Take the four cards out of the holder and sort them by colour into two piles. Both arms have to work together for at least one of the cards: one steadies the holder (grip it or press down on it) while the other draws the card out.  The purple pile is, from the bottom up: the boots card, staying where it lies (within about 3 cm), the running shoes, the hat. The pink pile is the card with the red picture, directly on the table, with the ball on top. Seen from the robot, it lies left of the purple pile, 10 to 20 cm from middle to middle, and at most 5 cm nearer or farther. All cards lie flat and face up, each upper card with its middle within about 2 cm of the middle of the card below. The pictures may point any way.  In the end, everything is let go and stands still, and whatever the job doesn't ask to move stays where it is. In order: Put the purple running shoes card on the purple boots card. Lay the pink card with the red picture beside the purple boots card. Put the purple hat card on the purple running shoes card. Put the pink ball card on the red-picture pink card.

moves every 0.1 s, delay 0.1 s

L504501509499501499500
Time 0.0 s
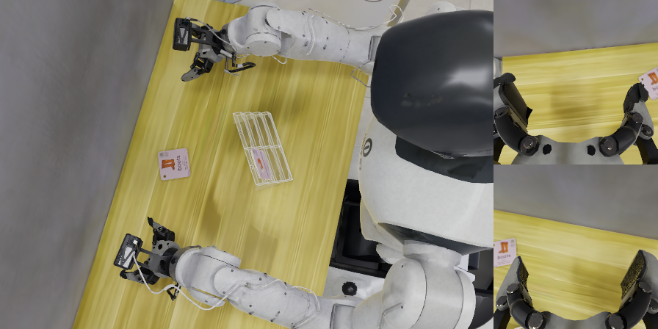C577 R461822393420560501504504600121e585811390 L438818277425560529535499594120e555807234

L509502517499502498500
L517502536498504496500
L522504548497506494500
L525503557497507493500
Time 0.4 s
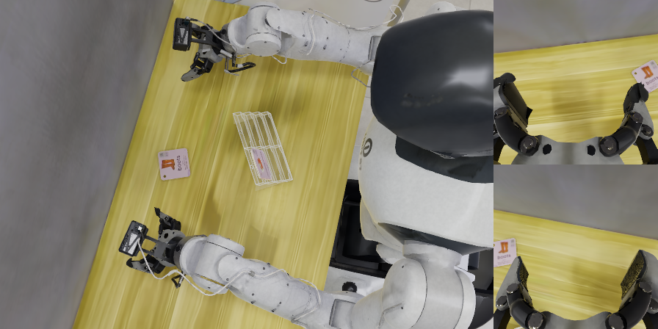C577 R461822393420560501504504600121e585811390 L443820286429564529538500593120e554807237

L525503555497507493500
L525502556497507494500
L525504555497507494500
L524504553497507494500
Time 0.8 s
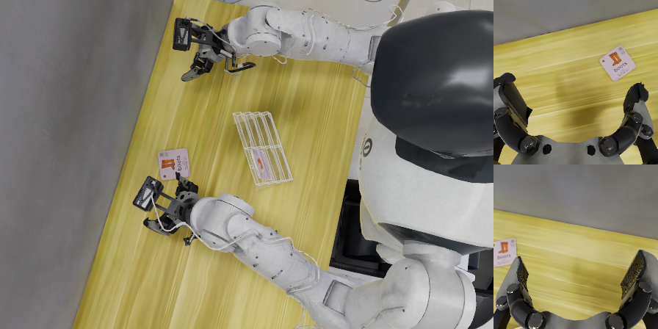C577 R461822393420560501504504600121e585811390 L453822307439572531546500589120e551807246

L523504550497506494500
L516502537498504495500
L511501525498503497500e490495509
L504500510e492497500
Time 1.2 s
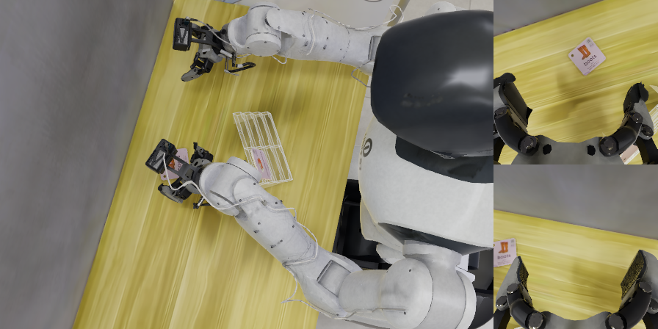C577 R461822393420560501504504600121e585811390 L461823324447578533552499586120e548806254

L501500503
hold
hold
hold
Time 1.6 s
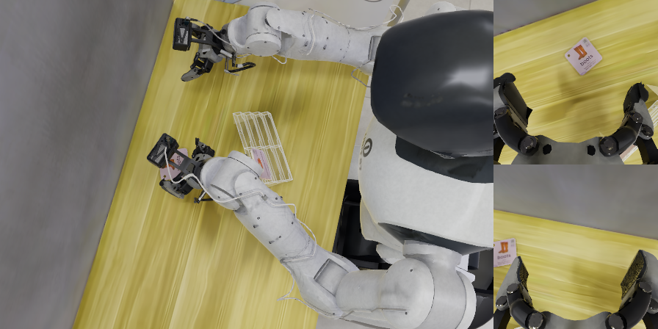C577 R461822393420560501504504600121e585811390 L462823326447578533553500585120e546805254

Le491497488
Le482492478
L498499499e477488473
L499500500e476485473
Le474482472
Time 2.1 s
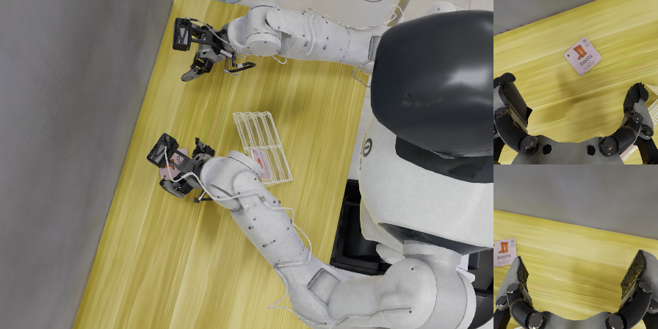C577 R461822393420560501504504600121e585811390 L462823326447578533553500585120e540802248

L500502497e472478470
L500502496e471475470
L500503495e471472471
L500503494e471469472
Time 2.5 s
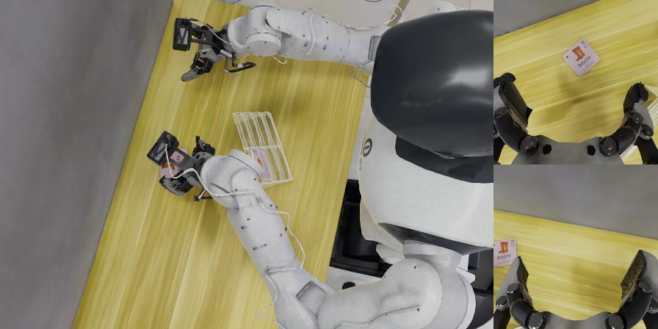C577 R461822393420560501504504600121e585811390 L462822327447578534554500584120e532796240

L499503494e471466474
L499503493e472463477
L499504492e473461479
L498504491e474459481
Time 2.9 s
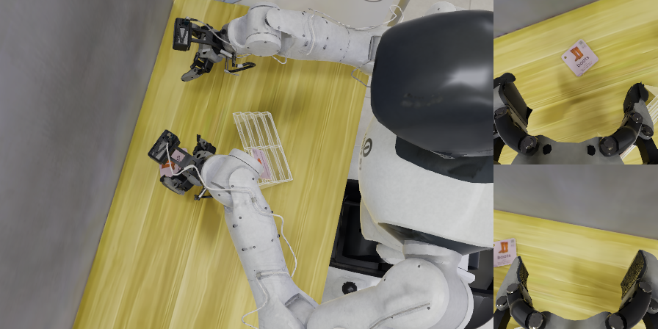C577 R461822393420560501504504600121e585811390 L462822328447578534554499584120e523786234

L497503491e475458485
L497503490e477456487
L497503490e478454490
L496503490e479453493
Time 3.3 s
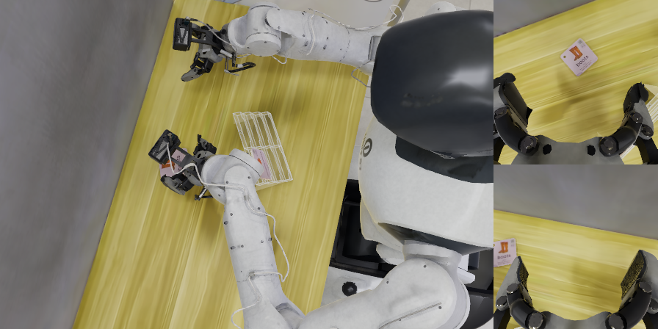C577 R461822393420560501504504600121e585811390 L462823328448578535555499584120e516776230

L496503491e481451496
L496503491499497499500e481448499
L496502491e482444502
L494502488499496500500e483439504
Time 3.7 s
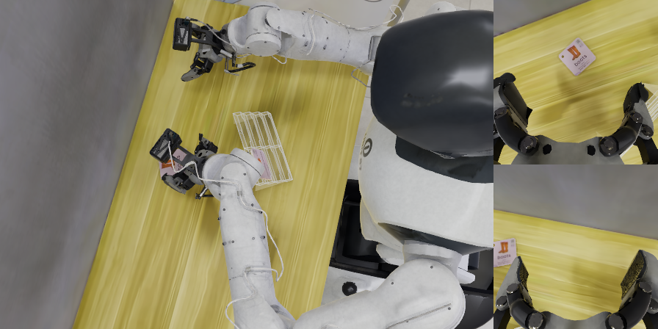C577 R461822393420560501504504600121e585811390 L463823329449578536556499583120e511764230

L492503485498495500500e484435508
L491503483498495500500e485430511
L489502481497494501500e487426516
L487502478497493501500e489423520
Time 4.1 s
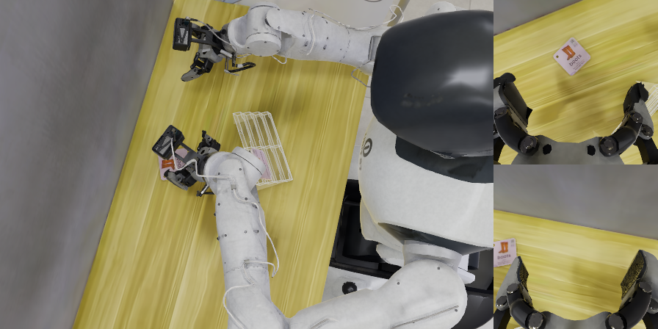C577 R461822393420560501504504600121e585811390 L465823331450578538558497582120e507754232

L484502475497492501500e492420524
L481501472497491502500e495417528
L478500469496490502500e498415532
L475499466496489503500e502414537
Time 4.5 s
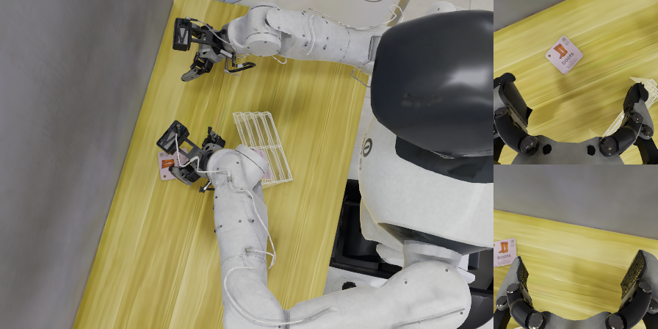C577 R461822393420560501504504600121e585811390 L468824334454579540561495579120e505744236

L471498464496488504500e506414541
L467496461496486505500e510414545
L464495459496485505500e514417547
L460493457496484506500e514428539
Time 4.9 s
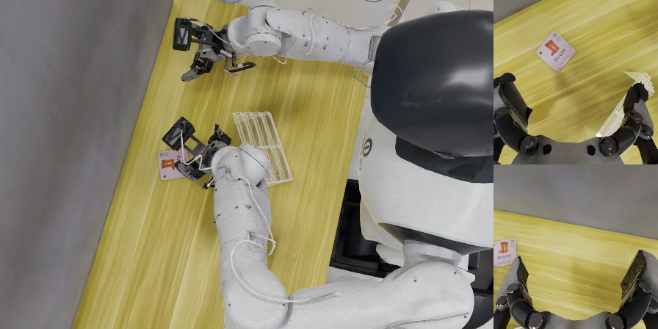C577 R461822393420560501504504600121e585811390 L472825336457580542564494577120e505733243

L456491455496484507500e514440531
L454489455497483508500e512451522
L454487456497484508500
L457487459497485508500
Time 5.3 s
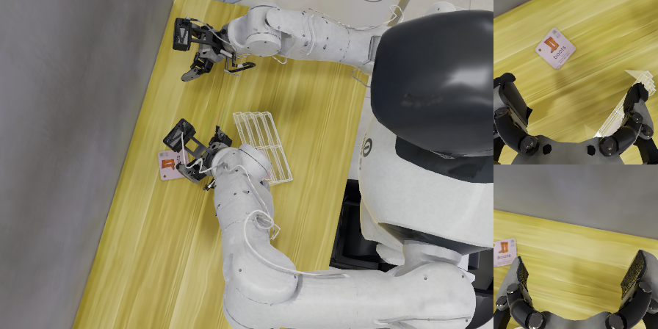C577 R461822393420560501504504600121e585811390 L472826335457580541563494578120e506722251

L463490464497486506500e506480501
L467492465497487505500e506481502
L465490466498487506500
L464489465498486506500
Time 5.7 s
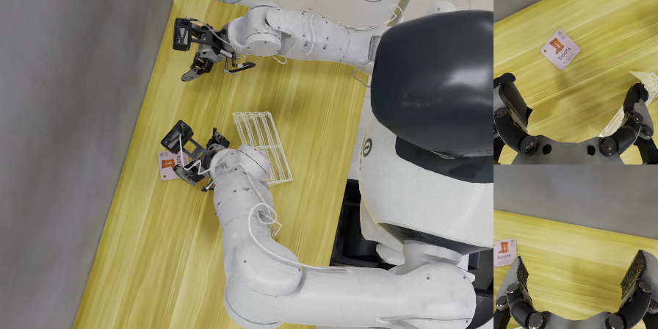C577 R461822393420560501504504600121e585811390 L470826334456580540562496578120e507719253

L465490465498486505500
L477494476499490503500
L487497485500493501500
L494499491500496500500
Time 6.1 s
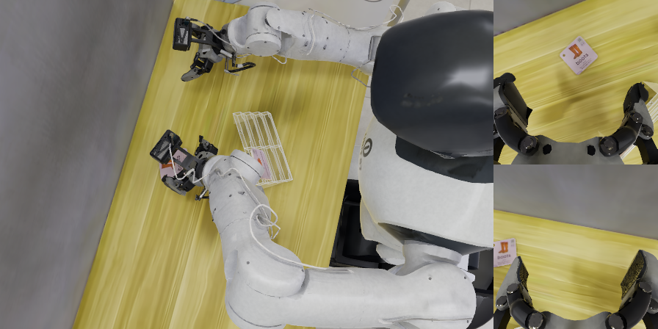C577 R461822393420560501504504600121e585811390 L463824327448578534555500583120e508717252

L496499494
L498500497
hold
hold
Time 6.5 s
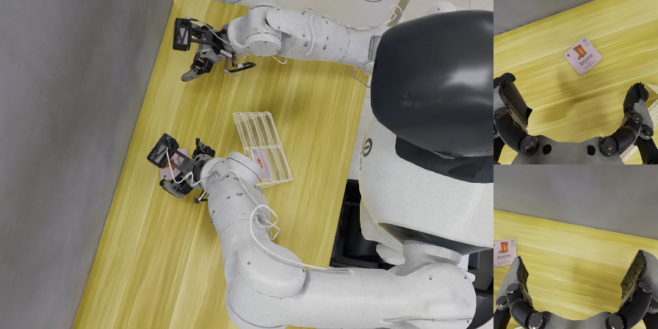C577 R461822393420560501504504600121e585811390 L462823326447578533553500585120e508716252

hold
R507503494501497498484 L508501500500495500500
R513506489501494496484 L515501501500491499500
R525512478502488492460 L534504506500486498488
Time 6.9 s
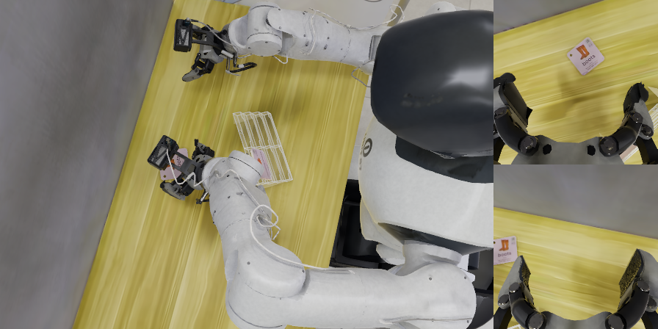C577 R462822392421561500503504600116e585811390 L461823325445578531550501587120e508717252

R535516472503483490460 L544506508500480498488
R539517468504481489460 L554509512501479497484e496526522
R540518469504482489460 L554508512501479497490e500521532
R539517467504483490460 L553506511500479498488
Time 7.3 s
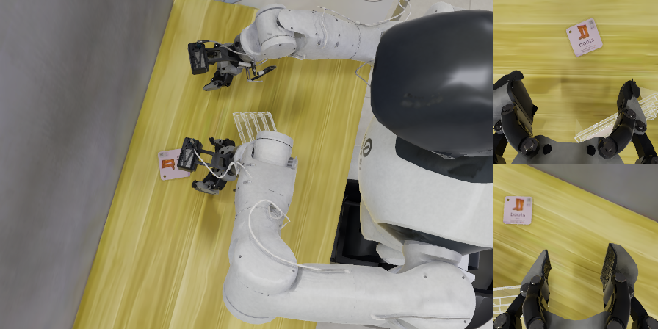C577 R476828380433572484478501598060e591810395 L478825326440579512519499598104e506725258

R540518468504485491460e515493518 L555508511500479497492
R539517468503488492463e517492519 L554511511500482498493e518497555
R538516471503490493476 L549511511500485499500e522493555
R528512477501493496493 L532506508499491501500
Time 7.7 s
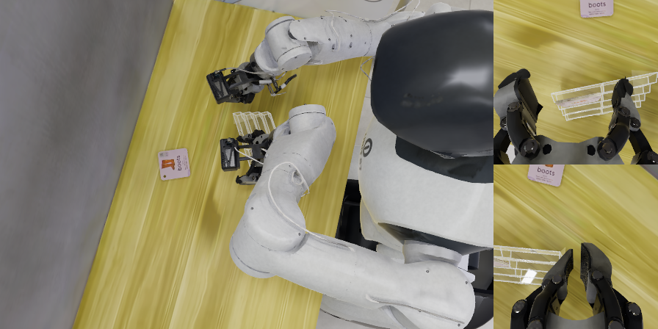C577 R491834368446581476460500592004e597808400 L500829328443582494489499599093e510729274

R519508485500496498500 L520505506500495501500
R509504493e504494510 L510503503
R504502497e500494510 L506502502e504498507
L502501501e503497504
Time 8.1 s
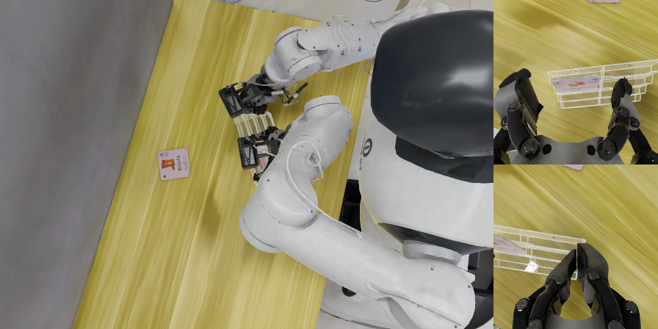C577 R497837362450582474456501590000e601808401 L506830329442581490482500598092e514728283

hold
hold
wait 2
R498502500
R497507500500499500500
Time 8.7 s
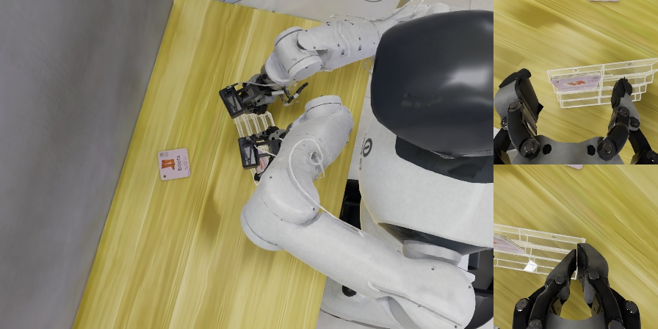C577 R497837362449582474456501590000e601807403 L507830330442581490482500598092e515728284

R497510500
R499511500e498495509
R500511500e499494511
R501511502
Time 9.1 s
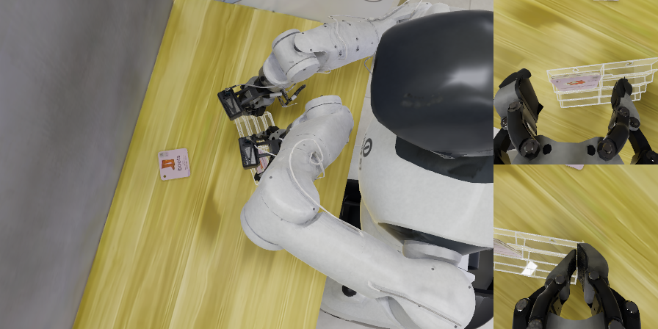C577 R496841362449582473455501589000e601806404 L507830330442581490482500598092e515728284

R501506501
R501505501
R501505501
R501506500
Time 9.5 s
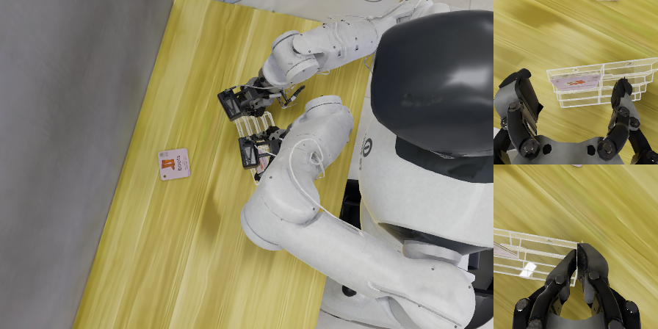C577 R496842362449582473455501589000e601806405 L507830330442581490482500598092e515728284

R501506500
R502507500
R502506500
R502506500
